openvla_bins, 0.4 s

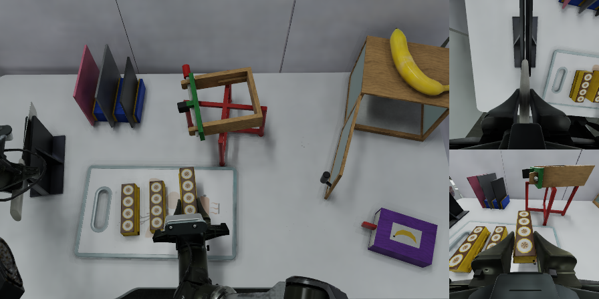R -76 120 941, -9 -70 71, 99 -10 3, 33. L -433 77 910, 1 38 92, 99 -10 4, 18. Camera 999, -2 -41 -91

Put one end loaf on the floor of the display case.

165 113 109 131 130 129 80 128 128 128 128 128 128 0
